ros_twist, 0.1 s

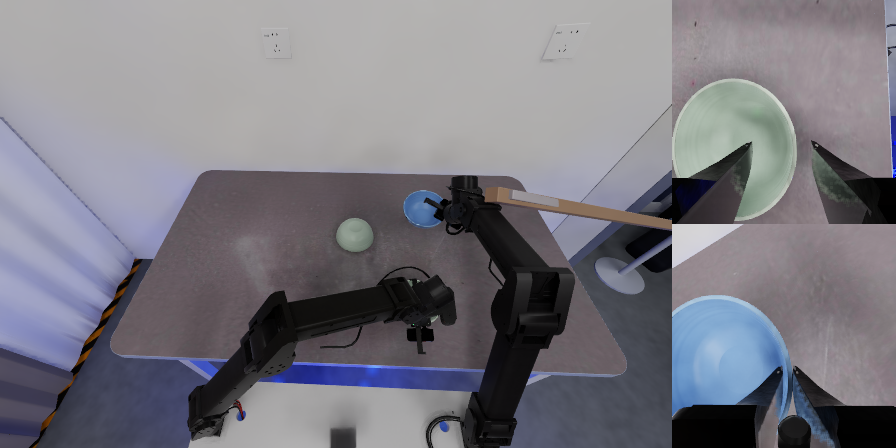R 540 -299 152, 64 -7 -77, -40 -88 -25, 7. L 237 -201 82, 24 -40 -88, -97 -1 -26, 45. Camera -63 8 800, 65 3 -76, 5 -100 0

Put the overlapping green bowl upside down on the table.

right_twist: {linear: {x: 0.000, y: 0.000, z: 0.000}, angular: {x: 0.00, y: 0.00, z: 0.00}}
right_gripper: {position: 0.000}
left_twist: {linear: {x: 0.003, y: -0.002, z: -0.104}, angular: {x: -0.01, y: -0.04, z: 0.00}}
left_gripper: {position: 0.026}
